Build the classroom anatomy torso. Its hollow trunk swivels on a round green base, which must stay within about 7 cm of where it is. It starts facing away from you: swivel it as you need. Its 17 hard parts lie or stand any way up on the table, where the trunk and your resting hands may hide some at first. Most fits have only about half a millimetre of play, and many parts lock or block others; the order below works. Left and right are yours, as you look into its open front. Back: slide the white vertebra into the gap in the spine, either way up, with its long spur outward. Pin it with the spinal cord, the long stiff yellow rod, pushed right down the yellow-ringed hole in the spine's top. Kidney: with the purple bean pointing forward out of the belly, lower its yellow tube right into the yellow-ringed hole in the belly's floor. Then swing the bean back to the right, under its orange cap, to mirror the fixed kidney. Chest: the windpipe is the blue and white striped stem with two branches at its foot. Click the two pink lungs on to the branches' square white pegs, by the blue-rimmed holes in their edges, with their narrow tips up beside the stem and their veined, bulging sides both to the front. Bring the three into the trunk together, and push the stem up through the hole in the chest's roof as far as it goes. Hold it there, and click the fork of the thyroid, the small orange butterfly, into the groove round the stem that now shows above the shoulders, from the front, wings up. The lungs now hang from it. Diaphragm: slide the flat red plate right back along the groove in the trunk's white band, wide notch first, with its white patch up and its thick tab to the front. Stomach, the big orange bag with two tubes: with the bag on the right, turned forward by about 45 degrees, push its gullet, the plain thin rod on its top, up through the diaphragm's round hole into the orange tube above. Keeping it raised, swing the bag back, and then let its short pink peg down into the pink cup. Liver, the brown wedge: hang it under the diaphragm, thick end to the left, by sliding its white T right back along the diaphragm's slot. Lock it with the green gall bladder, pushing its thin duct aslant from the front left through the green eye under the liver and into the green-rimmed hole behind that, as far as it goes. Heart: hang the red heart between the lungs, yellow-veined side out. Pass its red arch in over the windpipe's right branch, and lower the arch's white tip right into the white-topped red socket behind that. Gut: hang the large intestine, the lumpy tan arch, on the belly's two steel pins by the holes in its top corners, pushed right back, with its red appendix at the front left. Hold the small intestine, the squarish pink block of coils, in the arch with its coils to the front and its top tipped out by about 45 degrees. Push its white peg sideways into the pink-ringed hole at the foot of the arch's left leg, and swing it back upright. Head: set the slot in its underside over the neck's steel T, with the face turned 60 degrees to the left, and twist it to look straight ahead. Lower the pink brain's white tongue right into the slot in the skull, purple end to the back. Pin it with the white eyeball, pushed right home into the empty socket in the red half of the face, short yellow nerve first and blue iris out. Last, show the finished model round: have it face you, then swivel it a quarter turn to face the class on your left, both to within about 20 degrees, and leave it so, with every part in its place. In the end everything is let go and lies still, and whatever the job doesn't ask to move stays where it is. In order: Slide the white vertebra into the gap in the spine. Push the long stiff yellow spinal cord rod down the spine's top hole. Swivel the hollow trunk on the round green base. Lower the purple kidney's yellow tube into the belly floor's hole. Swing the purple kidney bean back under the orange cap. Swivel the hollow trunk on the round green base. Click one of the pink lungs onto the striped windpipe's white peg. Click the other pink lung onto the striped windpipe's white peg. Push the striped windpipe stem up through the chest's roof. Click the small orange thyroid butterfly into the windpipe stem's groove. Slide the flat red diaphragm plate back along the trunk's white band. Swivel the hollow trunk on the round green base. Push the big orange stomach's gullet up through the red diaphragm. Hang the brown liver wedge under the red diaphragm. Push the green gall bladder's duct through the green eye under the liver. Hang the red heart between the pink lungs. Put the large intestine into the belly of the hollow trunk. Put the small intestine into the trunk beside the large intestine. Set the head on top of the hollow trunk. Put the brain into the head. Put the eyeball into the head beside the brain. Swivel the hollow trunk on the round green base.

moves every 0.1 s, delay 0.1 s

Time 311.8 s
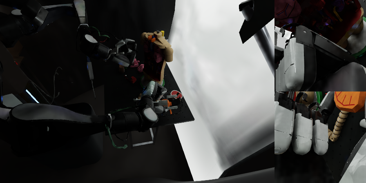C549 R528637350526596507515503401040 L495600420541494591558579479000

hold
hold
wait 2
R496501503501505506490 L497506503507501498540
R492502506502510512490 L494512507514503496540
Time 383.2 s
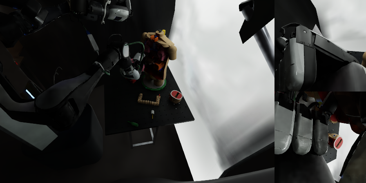C549 R503613403590508544506400505030 L480555452499498600586551502053

L493512513501488487500
L493513511502489487500
L493515509502491486500
L494517508503492485500
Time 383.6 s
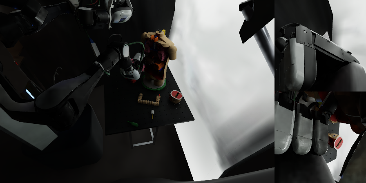C549 R503613403590508544506400505030 L477560457482501598593533517053

L495518507504495484500
L496520507504496484500
L498522506505499484500
L500523504505501483500
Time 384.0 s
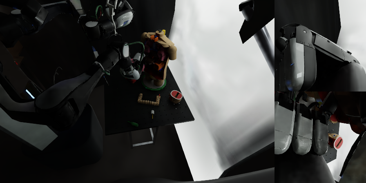C549 R503613403590508544506400505030 L474567461475504597597508525053

L502525503505505484500
L504526502506507485500
L505527501505510487500
L507528501505512488500
